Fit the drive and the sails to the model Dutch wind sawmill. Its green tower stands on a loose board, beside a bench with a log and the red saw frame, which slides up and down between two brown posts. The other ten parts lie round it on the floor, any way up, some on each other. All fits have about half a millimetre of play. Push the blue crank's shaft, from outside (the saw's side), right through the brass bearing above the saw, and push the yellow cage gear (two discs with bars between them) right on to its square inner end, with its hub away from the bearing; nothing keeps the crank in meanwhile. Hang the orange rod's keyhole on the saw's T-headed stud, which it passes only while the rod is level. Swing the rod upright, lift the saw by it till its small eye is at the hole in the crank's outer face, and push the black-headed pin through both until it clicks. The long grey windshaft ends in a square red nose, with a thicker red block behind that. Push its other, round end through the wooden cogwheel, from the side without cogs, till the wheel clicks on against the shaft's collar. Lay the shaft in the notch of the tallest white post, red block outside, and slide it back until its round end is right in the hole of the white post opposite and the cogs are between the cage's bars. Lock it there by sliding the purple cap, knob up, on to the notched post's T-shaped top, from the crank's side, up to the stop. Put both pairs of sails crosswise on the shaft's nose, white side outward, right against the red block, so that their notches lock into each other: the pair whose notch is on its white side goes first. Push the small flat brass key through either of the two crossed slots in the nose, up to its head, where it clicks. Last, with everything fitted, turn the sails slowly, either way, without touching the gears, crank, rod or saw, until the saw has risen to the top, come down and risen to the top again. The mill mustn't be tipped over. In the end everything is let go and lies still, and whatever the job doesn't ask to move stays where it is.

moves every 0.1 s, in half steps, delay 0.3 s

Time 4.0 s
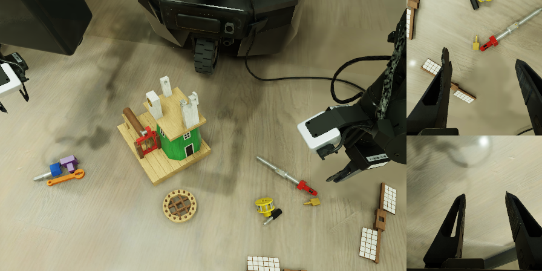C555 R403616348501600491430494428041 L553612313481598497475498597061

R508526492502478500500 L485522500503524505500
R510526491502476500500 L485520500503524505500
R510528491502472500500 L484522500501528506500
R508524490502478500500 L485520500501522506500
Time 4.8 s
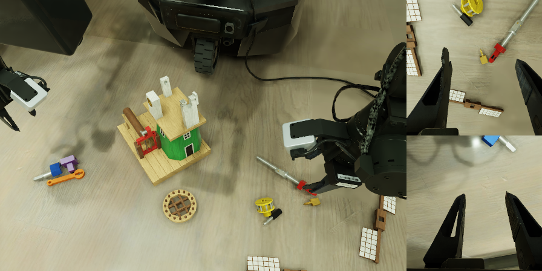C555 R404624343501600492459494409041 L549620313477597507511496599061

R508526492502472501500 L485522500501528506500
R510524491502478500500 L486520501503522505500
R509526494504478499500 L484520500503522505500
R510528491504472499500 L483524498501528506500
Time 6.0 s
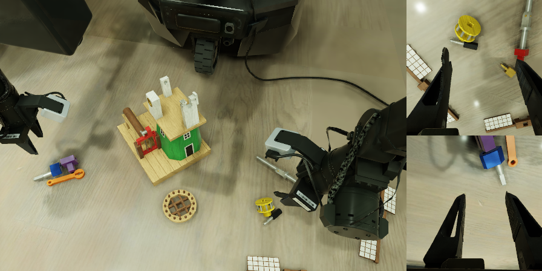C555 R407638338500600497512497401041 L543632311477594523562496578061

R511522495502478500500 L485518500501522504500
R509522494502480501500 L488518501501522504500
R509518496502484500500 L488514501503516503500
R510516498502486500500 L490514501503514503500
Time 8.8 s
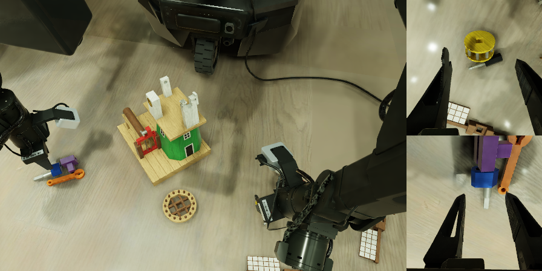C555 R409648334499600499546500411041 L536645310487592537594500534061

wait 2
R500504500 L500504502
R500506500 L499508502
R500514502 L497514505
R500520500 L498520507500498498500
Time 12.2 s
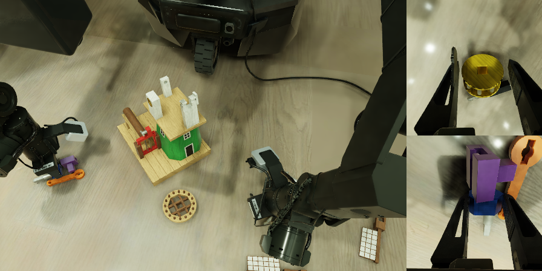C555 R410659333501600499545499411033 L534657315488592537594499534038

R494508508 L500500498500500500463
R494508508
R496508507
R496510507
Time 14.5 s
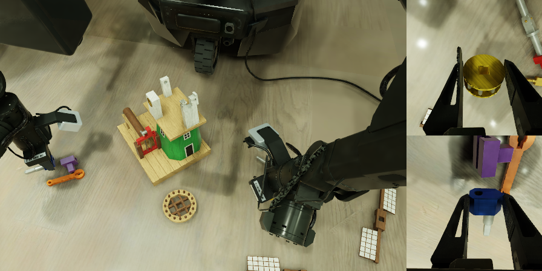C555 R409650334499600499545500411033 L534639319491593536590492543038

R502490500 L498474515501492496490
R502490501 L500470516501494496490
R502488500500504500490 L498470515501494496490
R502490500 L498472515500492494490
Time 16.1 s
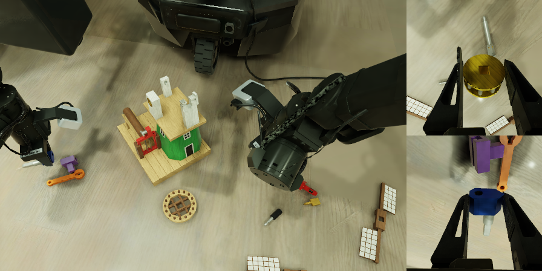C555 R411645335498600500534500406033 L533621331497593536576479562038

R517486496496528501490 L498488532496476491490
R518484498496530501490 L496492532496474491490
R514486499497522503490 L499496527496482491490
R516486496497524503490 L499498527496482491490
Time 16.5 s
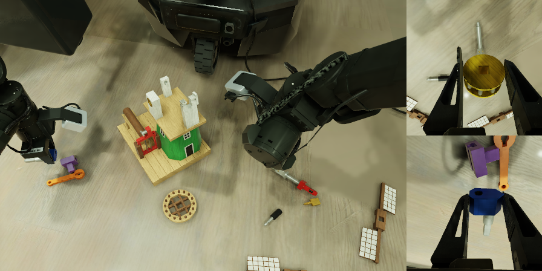C555 R414643335496600499517500401033 L532618336497594533562476575038

R518486498497530503490 L498498532496476491490
R516488496496522501490 L499496527498482492490
R516488496496522501490 L499496529498482492490
R514484499497530503490 L497498528493474489490
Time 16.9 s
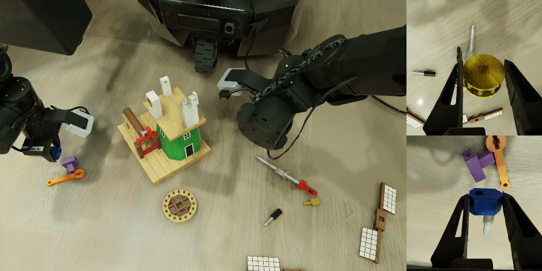C555 R417641335493600499498499400033 L531618340499596528546476585038

R516486496496524501490 L499496529496482491490
R514486499496522501490 L500496531498482492490
R514486499497528503490 L497496530496476491490
R514488499496522501490 L498498525496482493490
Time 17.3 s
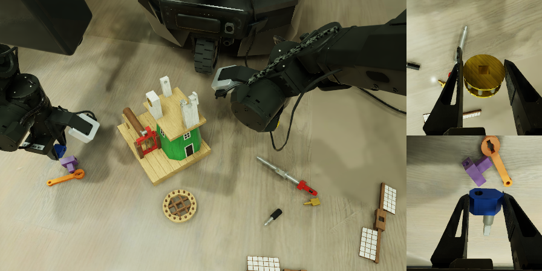C555 R420639335491600499481497402033 L531617345502597525531476592038

R516488496496524501490 L499498527496482493490
R516486500497530503490 L499496529495476489490
R516488498498522500490 L499496529498482490490
R516488500498522500490 L497498528496482491490
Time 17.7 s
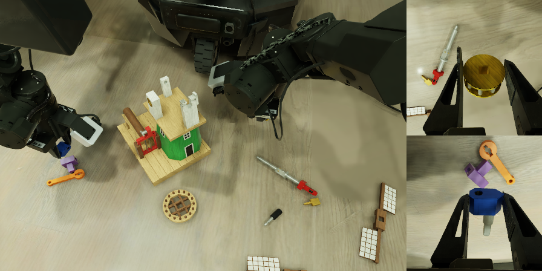C555 R422638336489599498463494407033 L530617349504598521512478597038

R515486500497528503490 L497498528493476489490
R516488498496522501490 L499496527496482493490
R516490498499522502490 L499496527498482492490
R516488500499530502490 L499496529495476489490
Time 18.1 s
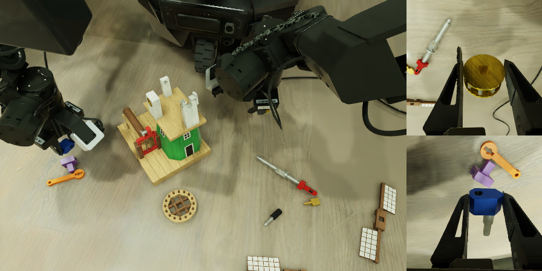C555 R425635336486599499447492416033 L529617354508598518493482598038

R516490496498524500490 L498498525496482493490
R516490500499522502490 L496498526496482493490
R518488499497528503490 L498498525493476489490
R519490501498522500490 L498498525496484493490
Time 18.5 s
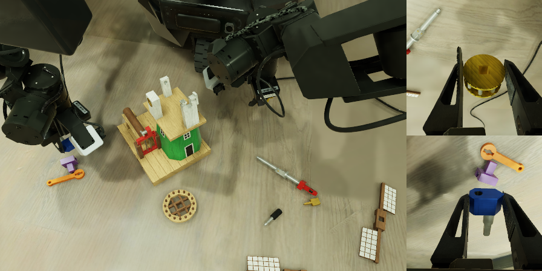C555 R427633336485599500433490426033 L529617360511598517478485596038

R517492502498522500490 L498498525498482490490
R516490500499528502490 L496496526495474489490
R516490500499522502490 L493498522496482493490
R518490499499524502490 L498498523496484493490
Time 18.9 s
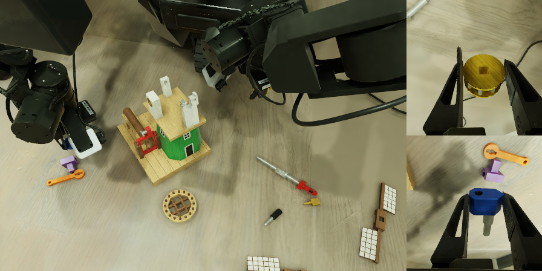C555 R430631336483598501421487440033 L530616364516597516460492591038

R521488503499532502490 L498498525493478489490
R525486502499534502490 L497498521496486493490
R525486500497536503490 L497498513499494496490
R525486500497536503490 L499498504
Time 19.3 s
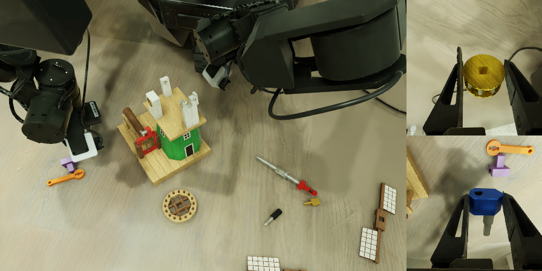C555 R433629336481598504411484458033 L529616369520597515445499583038

R525486500499534502490
R525486500499534502490
R525486500497536503490
R525486500497536503490
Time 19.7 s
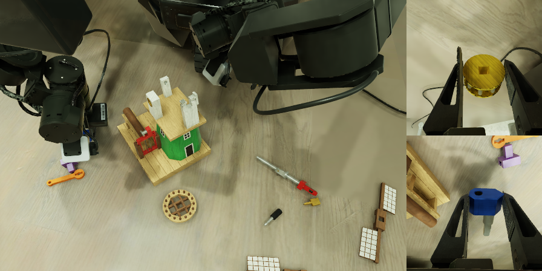C555 R438626337480598508403481487033 L529616371522596515442500582038

R525486502499534502490
R525486500499534502490
R525486500497534503490
R525486500497536503490
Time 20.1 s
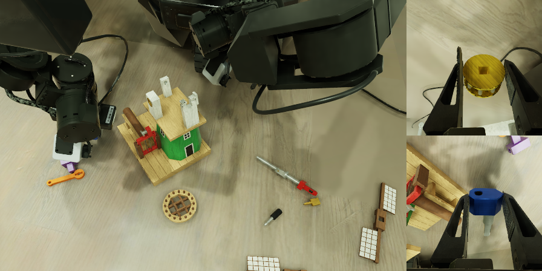C555 R442623337480597512403478514033 L529616371522596515442500582038

R525484502499536502490
R523484500499534504490
R523486500497532503490
R516492500498520500490
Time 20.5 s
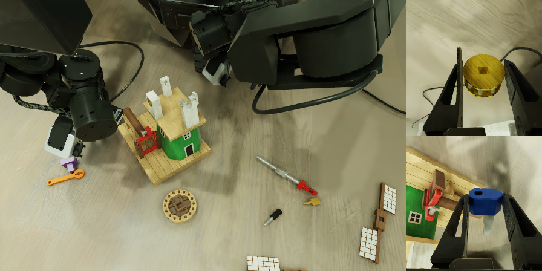C555 R446621338481597515410476537033 L529616371522596515442500582038

R515492500499518502490
R515490500499524502490
R517492502498522500490
R515492500499520502490
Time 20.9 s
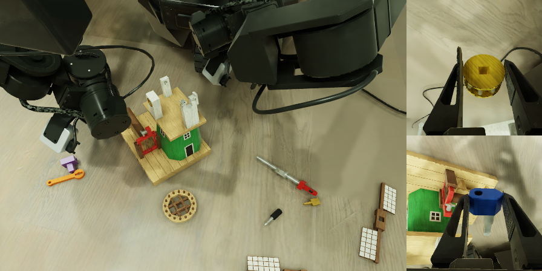C555 R449619338481597517420475554033 L529616371522596515442500582038

R515492500500520502490
R516492500500520500490
R512492499498516500490
R511494501498514500490
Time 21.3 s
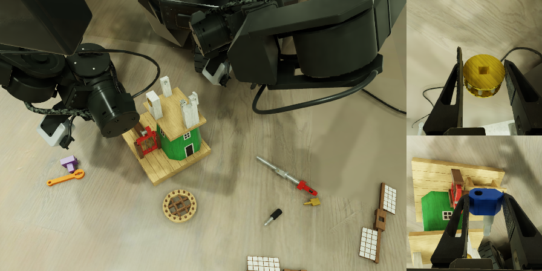C555 R452617338482597519430474566033 L529616371522596515442500582038

R511494503500512500490
R511496503500510500490
R511496501500510500490
R509496504500510500490
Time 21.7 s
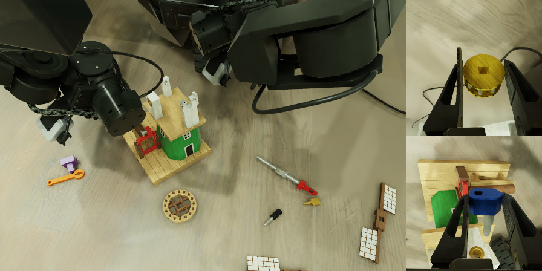C555 R454616338483597520437474574033 L529616371522596515442500582038

R509496504500508500490
R509498504
R511498503500504500490
R509498504
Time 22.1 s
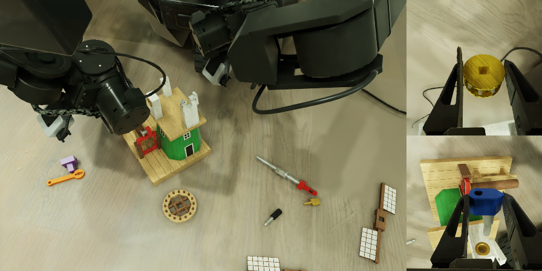C555 R455615338484597520442474578033 L529616371522596515442500582038

R507498504500504500490
R507498504
R507498504
R507500504
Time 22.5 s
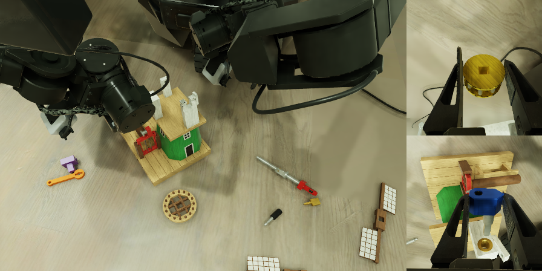C555 R457615339484597521444474579033 L529616371522596515442500582038

R507500504
R507500502
R505498503
hold
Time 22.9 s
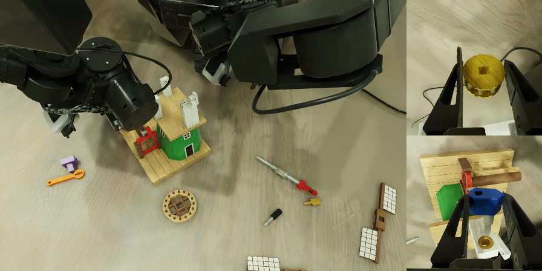C555 R457615339484596521445474579033 L529616371522596515442500582038

hold
hold
hold
R502500501
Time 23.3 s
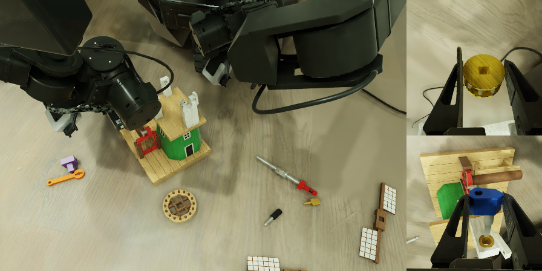C555 R458615340485597521445474579033 L529616371522596515442500582038

R505500503500498500490
R505500505
R507500504502496500490
R507500504
R507500502
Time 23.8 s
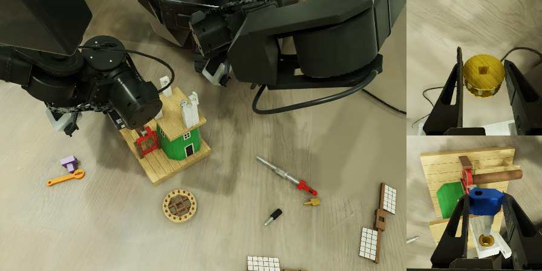C555 R459615340484597521444474579033 L529616371522596515442500582038

R505500503502498500490
R505500503
R507500502
R507500502
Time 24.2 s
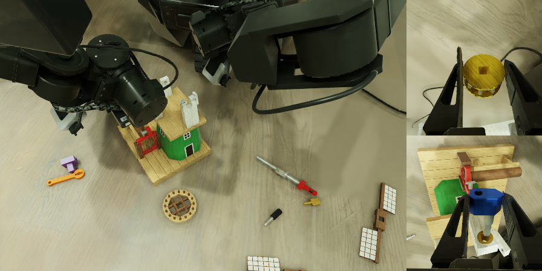C555 R460615341484596522442473577033 L529616371522596515442500582038

R507500502
R507500502
R507500504
R507500504
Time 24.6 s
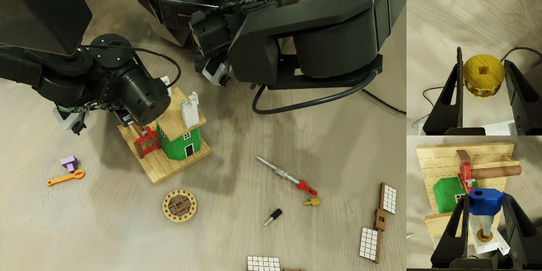C555 R460615341484596522442473577033 L529616371522596515442500582038

R507500504
R507502504
R507502504
R507500504
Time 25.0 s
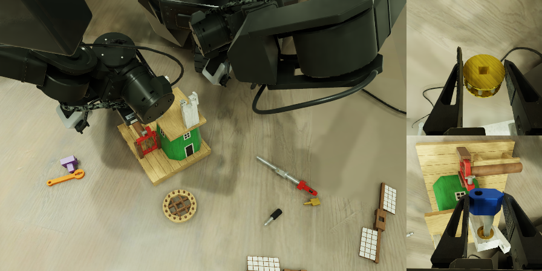C555 R462615342484596522443473577033 L529616371522596515442500582038

R507500504
R507500504
R507500504
R507502504
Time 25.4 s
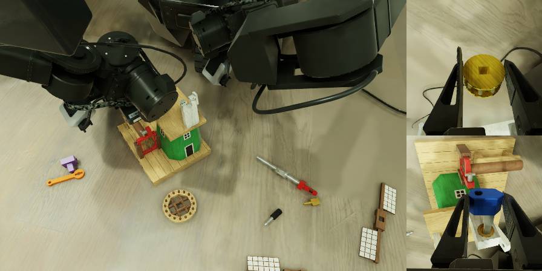C555 R463615343484596522442473577033 L529616371522596515442500582038

R507502504
R507500502
R507500504
R507500504500500498490
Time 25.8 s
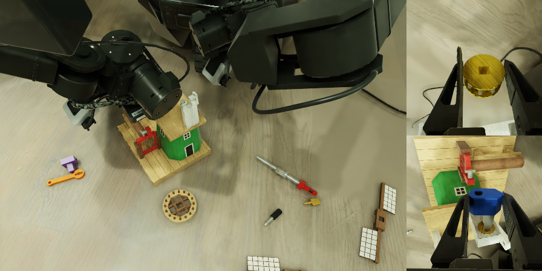C555 R464615344484596522442473577033 L529616371522596515442500582038

R507502504
R507502504
R507500504
R505500505
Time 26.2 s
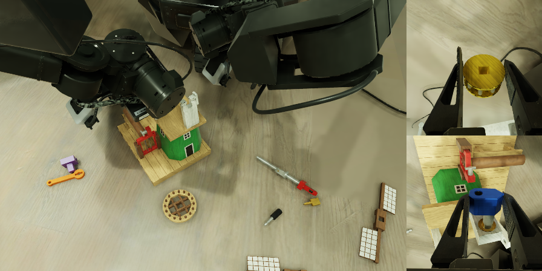C555 R465615344485596522443473577033 L529616371522596515442500582038

R505500505
R507502504
R508502506
R510502506501502498490
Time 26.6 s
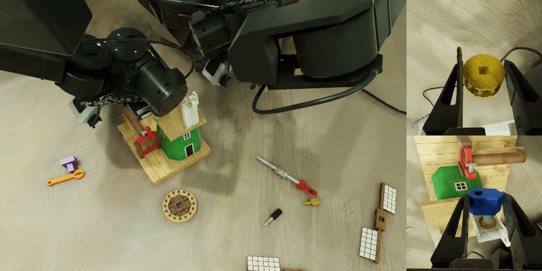C555 R466615345485596522442473577033 L529616371522596515442500582038

R510500508
R510500508
R511502510
R510502506
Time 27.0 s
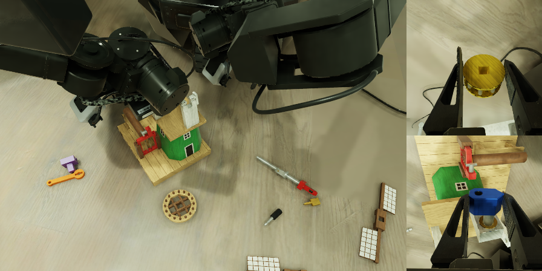C555 R466615345485596522443474577033 L529616371522596515442500582038

R510500506
R510500508
R508502508
R505502505
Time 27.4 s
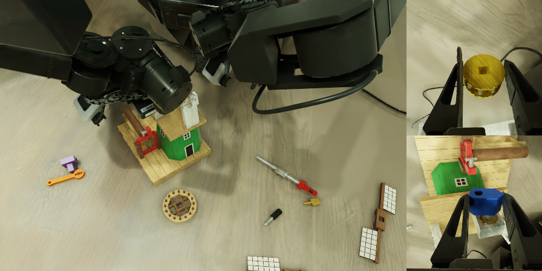C555 R468615346486596522443474578033 L529616371522596515442500582038

R505502505
R508502506
R508502506
R506502507
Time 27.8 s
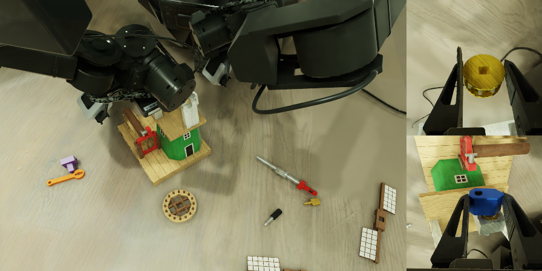C555 R469615347486597522443474578033 L529616371522596515442500582038

R503502503
R503502503
R503502503
R503502503
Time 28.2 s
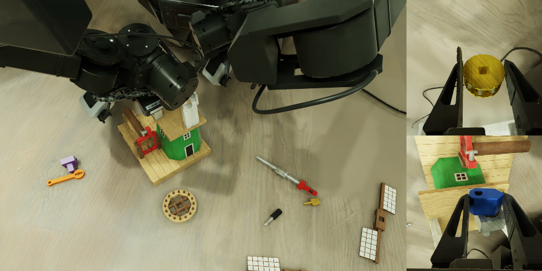C555 R469615347486596522443474578033 L529616371522596515442500582039

R503502503
R503502503
R503502503
R500500500
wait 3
R500500500500500500514
R500500500500500500512
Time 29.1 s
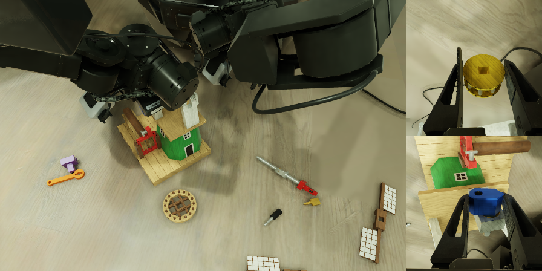C555 R469615347485596522442474577033 L529616371522596515442500582039

R500500500500500500509
R497498495
R496498493
R497498495
R497500497
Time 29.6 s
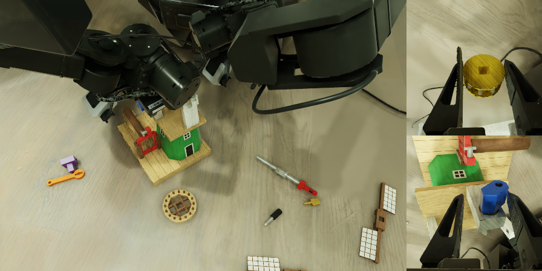C555 R470615348486596523442473577044 L529616371522596515442500582039

hold
hold
hold
hold
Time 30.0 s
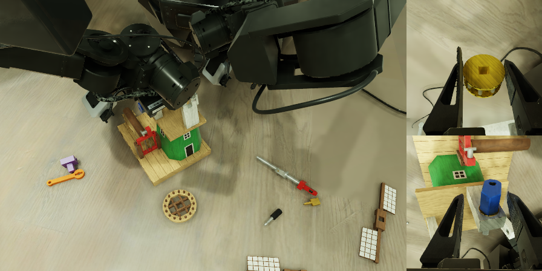C555 R470615348486596523442473577044 L529616371522596515442500582039

hold
hold
hold
hold
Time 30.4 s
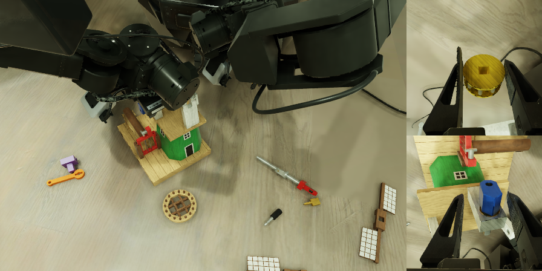C555 R470615348486596523442473577044 L529616371522596515442500582039

hold
R500494500
R502490500
R502480500
R503472497
R503478497
